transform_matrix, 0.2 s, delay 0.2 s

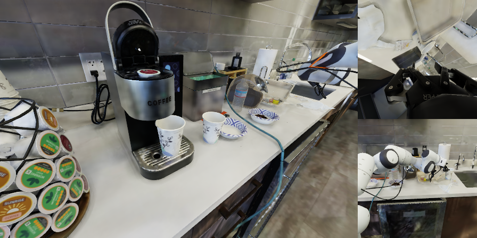R 675 -633 180, 49 -70 -53, 80 11 59, 68. Camera 333 618 379, 72 -49 -50, -55 -84 3
matrix: 0.351 0.800 0.487 0.675 0.708 0.114 -0.697 -0.633 -0.613 0.589 -0.526 0.180; gripper: 0.068

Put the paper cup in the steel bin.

matrix: 0.408 0.779 0.476 0.691 0.674 0.095 -0.733 -0.657 -0.616 0.620 -0.486 0.169
